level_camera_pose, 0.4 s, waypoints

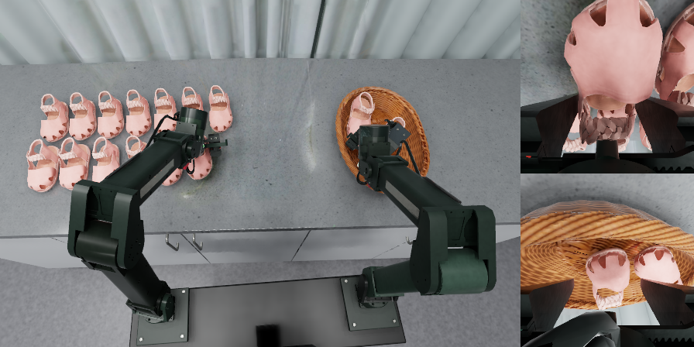R 325 750 408, 40 72 57, -71 -16 69, 82. L -176 768 432, -7 87 49, -99 -1 -12, 59. Camera 823, 0 91 41, 100 0 0
R581687352540572557429484569082 L456692358493587549401499488059

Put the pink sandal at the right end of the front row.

R583691354540572557429484569083 L456694358493588548401499486052
